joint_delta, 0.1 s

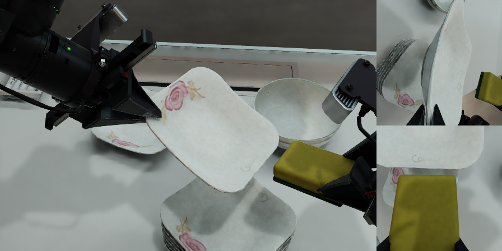R joints 12 71 77 -69 -29 -39, 255 -168 237, 27 55 -79, 85 -52 -8, 47. L joints -29 89 91 -55 27 -43, 313 45 257, 23 -67 -71, 2 -72 69, 7. Camera -25 -28 609, 67 5 -74, 8 -100 0

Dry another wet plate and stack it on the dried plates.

R471458435602465463455 L518474470544535451493
